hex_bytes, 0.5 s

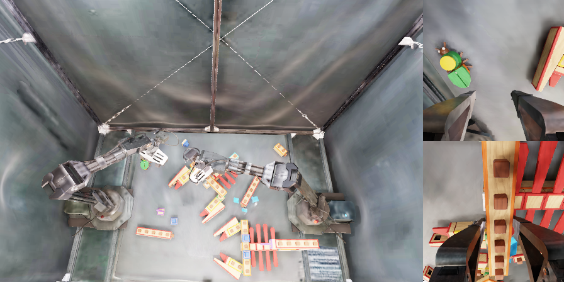R 8 1137 349, 8 99 -8, 72 0 69, 31. L -248 1121 417, 0 100 -1, 88 0 -48, 46. Camera 1235, 2 90 43, 100 -2 0

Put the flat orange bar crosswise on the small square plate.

8027F78267FF7FB802FFF8068027FE7F77FC80250E
